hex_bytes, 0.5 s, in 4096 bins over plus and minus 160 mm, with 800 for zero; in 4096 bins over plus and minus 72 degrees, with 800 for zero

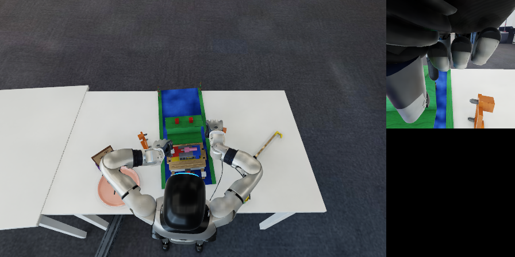R 85 932 544, -15 98 9, -4 8 -100, 29, tips -12 -77 125, -13 -119 124, -1 -83 78, 13 -85 73, 29 -88 66. L -78 976 461, 58 81 0, -10 7 99, 26, tips 20 70 133, 19 110 132, 19 80 82, 32 83 74, 44 86 63. Camera 1119, 2 86 51, 100 -2 0

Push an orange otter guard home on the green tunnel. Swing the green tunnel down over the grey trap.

B325BFA488738D38949C58008008007FD7F480280080080080080080080080080062D94A6C996090AAF1A4B800800800800800800800800800800800800800800800
